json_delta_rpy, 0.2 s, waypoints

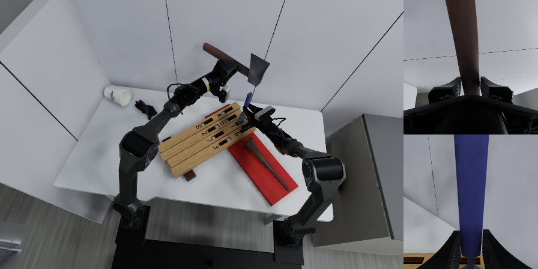R 450 -108 222, 77 62 -11, 63 -78 3, 20. L 502 -27 395, 65 -76 4, -9 -2 100, 34. Camera -152 46 1089, 46 3 -89, 10 -99 2

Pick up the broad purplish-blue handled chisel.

{"right": {"position": {"x": 10.0, "y": 1.0, "z": -22.0}, "rotation": {"roll": -0.5, "pitch": 1.7, "yaw": 0.0}, "grip": 0.00}, "left": {"position": {"x": 0.0, "y": 0.0, "z": -2.0}, "rotation": {"roll": -0.1, "pitch": 0.2, "yaw": -0.4}, "grip": 0.00}}
